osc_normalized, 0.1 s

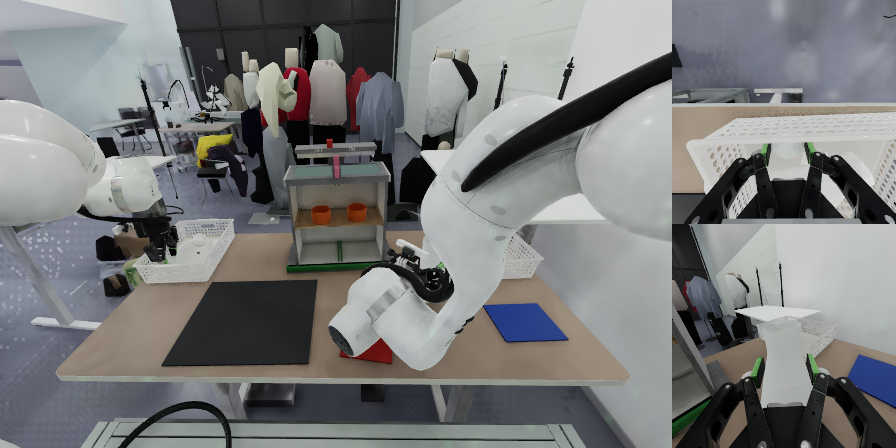R 510 -253 108, 74 -67 2, -67 -74 0, 64. L 642 545 25, 0 0 -100, 100 3 0, 52. Camera -102 -43 547, 88 4 -47, 3 -100 -4

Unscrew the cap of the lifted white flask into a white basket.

[0.000, 0.000, 0.000, 0.000, 0.000, 0.000, 0.40, 0.000, 0.000, 0.000, 0.000, 0.000, 0.000, 0.70]
